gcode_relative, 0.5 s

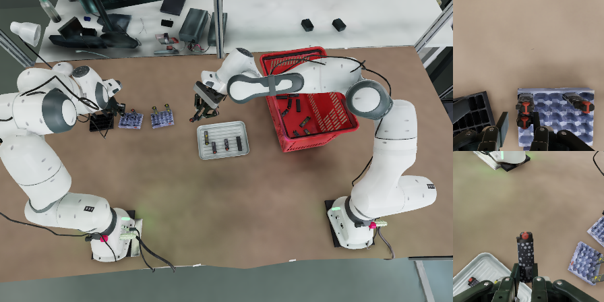R 422 125 217, -26 59 -77, 72 65 25, 19. L 562 562 54, 6 -2 -100, -12 -99 2, 34. Camera -175 15 1166, 41 -1 -91, -5 -100 -1

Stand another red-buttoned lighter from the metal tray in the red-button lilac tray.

T1 G91 G1 X-0.8 Y12.7 Z12.9 A5.7 B16.8 C-8.3 S0.3
T2 G91 G1 X-16.0 Y-35.3 Z74.7 A-1.3 B-2.1 C-4.6 S47.2
